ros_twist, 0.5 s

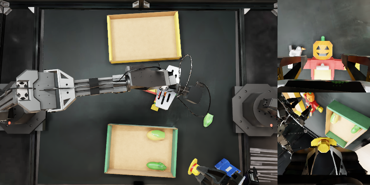R -192 -181 214, 48 68 -55, -78 3 -63, 28. L 65 -108 63, -8 -24 -97, -95 30 0, 61. Camera 1 3 847, 7 0 -100, 1 -100 0

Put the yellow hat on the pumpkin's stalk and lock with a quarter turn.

right_twist: {linear: {x: -0.012, y: -0.019, z: -0.003}, angular: {x: 0.21, y: -0.49, z: -0.02}}
right_gripper: {position: 0.017}
left_twist: {linear: {x: 0.000, y: 0.000, z: 0.000}, angular: {x: 0.00, y: 0.00, z: 0.00}}
left_gripper: {position: 0.062}
